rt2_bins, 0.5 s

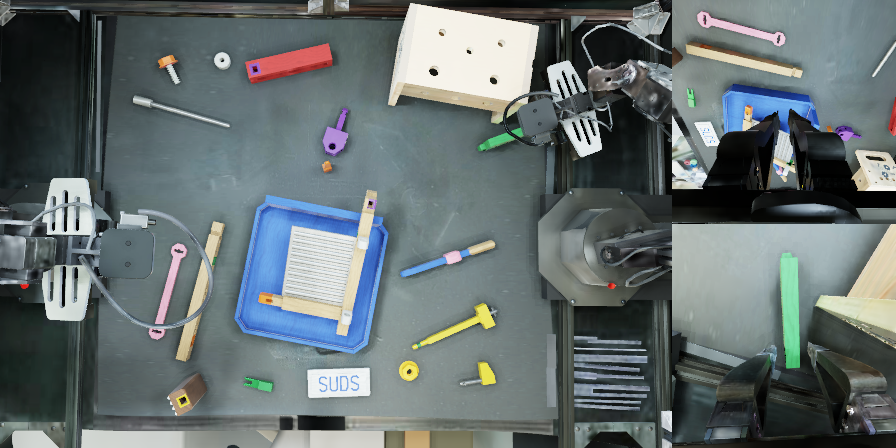R 211 -364 36, -7 25 -97, 94 33 2, 31. L -5 252 249, 1 -25 -97, 100 0 1, 6. Camera -4 -1 859, 5 -2 -100, 1 -100 2

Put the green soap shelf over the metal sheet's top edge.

0 129 128 128 128 128 128 143 128 128 128 128 128 128 232
